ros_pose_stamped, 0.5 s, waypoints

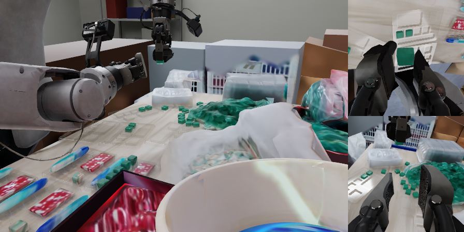R 322 61 223, 8 99 11, 98 -10 19, 30. L 326 231 213, 8 -34 -94, 12 -93 35, 18. Camera 627 -610 352, -28 90 -34, 96 30 -1
right_pose: {position: {x: 0.3225, y: 0.0611, z: 0.2227}, orientation: {x: -0.447, y: -0.497, z: -0.593, w: 0.449}}
right_gripper: {position: 0.0296}
left_pose: {position: {x: 0.3256, y: 0.2313, z: 0.2129}, orientation: {x: 0.982, y: 0.064, z: 0.028, w: 0.177}}
left_gripper: {position: 0.0175}

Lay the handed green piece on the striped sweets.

right_pose: {position: {x: 0.3220, y: 0.0820, z: 0.2473}, orientation: {x: -0.412, y: -0.479, z: -0.620, w: 0.466}}
right_gripper: {position: 0.0310}
left_pose: {position: {x: 0.3214, y: 0.1925, z: 0.2842}, orientation: {x: 0.965, y: 0.018, z: 0.049, w: 0.258}}
left_gripper: {position: 0.0000}
